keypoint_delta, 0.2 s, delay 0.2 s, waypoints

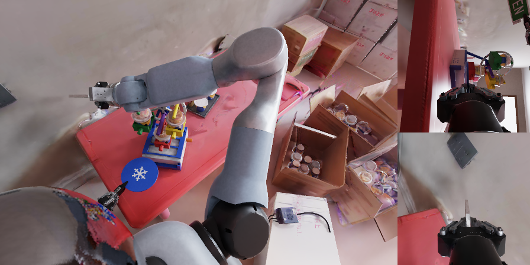R -401 583 549, -74 50 45, 1 -66 75, 11. L -289 815 293, 59 1 81, 0 -100 1, 6. Camera 883, 0 83 55, 100 0 0

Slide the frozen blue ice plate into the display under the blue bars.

R500500500500494507500509491 L551496502522504482522492483
